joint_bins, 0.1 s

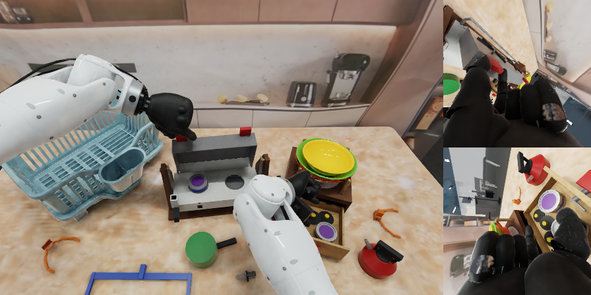R joints -78 -91 67 -87 -146 -12 79, 426 -258 110, -35 -57 -74, -87 49 3, 62, tips -25 -116 191, -19 -185 191, -10 -140 106, 3 -137 95, 18 -130 87. L joints 13 -51 -11 -66 103 -44 50, 558 107 265, 15 2 -99, 13 -99 0, 27, tips -4 135 182, -4 174 179, -15 141 92, 4 140 85, 17 139 82. Camera 92 -13 692, 70 2 -71, 2 -100 -1

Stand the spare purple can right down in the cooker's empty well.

125 122 138 127 120 124 122 169 128 128 128 128 128 128 128 128 128 128 128 128 128 128 128 128 128 128 128 128 128 128 0 128 128 128 128 128 128 128 128 128 128 128 128 128 128 128
